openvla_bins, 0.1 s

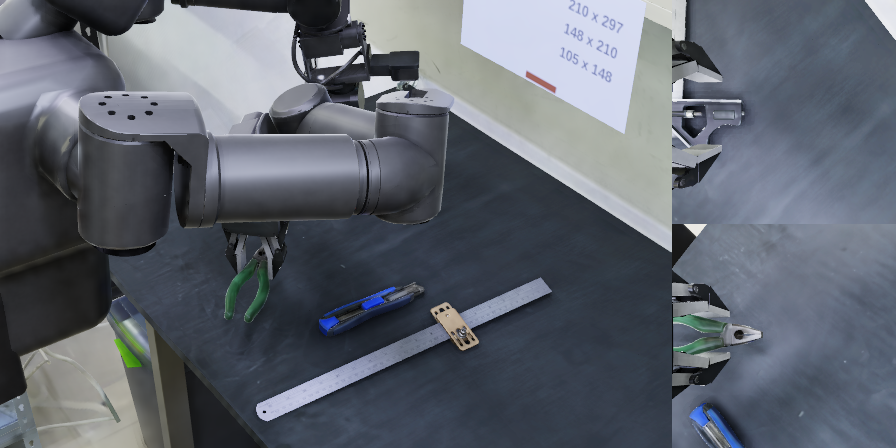R -113 59 1495, 0 80 60, 98 11 -14, 39. L 31 -121 1717, 18 78 59, -8 61 -79, 66. Camera 1020, 0 -79 -61

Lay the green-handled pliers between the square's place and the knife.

138 124 131 129 140 137 54 128 128 128 128 128 128 160
